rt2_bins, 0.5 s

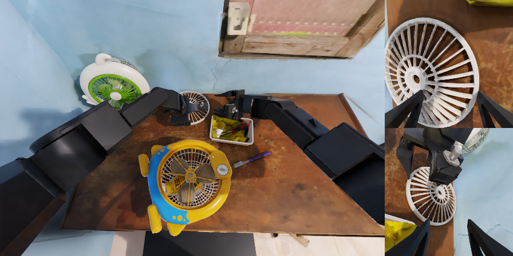R 631 -59 113, 42 82 -39, 68 1 74, 50. L 629 63 33, 34 -25 -91, -94 -6 -34, 71. Base. Camera 219 24 623, 51 2 -86, 1 -100 -1

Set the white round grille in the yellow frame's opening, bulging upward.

0 128 128 128 128 128 128 128 127 126 123 129 129 128 77 128 128 128
